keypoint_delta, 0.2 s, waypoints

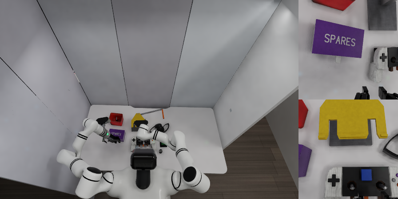R -28 1235 466, -1 98 17, 100 0 6, 37. L -224 1182 435, 37 93 1, 93 -37 0, 24. Camera 1337, 1 82 57, 100 -1 0

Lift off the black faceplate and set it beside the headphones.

R498499499504500502495501501 L500500500496502500504499500
